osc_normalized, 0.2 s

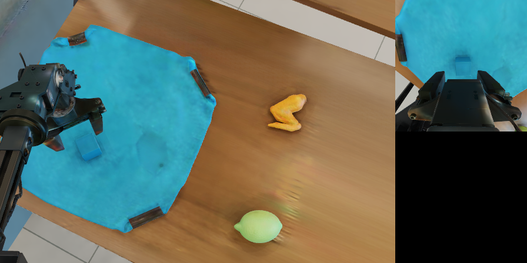R 251 124 74, 1 -2 -100, 80 -60 2, 47. Camera 105 -149 723, 33 17 -93, 46 -89 0

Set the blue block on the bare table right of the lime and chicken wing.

[-0.006, -0.011, -0.027, 0.030, 0.013, 0.049, -1.00]
